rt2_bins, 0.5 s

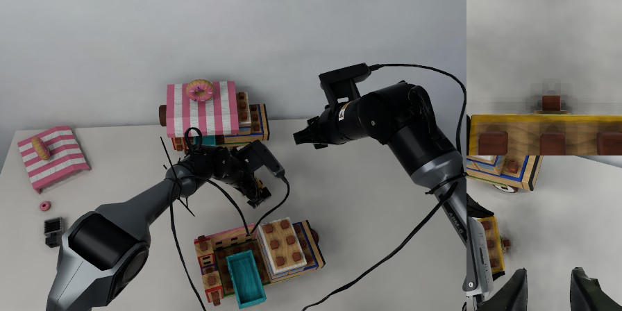R 398 -162 266, 47 16 -87, 29 -96 -2, 26. L 417 -53 51, 25 -44 -86, -88 -48 -1, 97. Camera 14 15 800, 54 -3 -84, -5 -100 0

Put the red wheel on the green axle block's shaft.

0 128 128 128 128 128 128 185 128 128 128 127 130 128 107
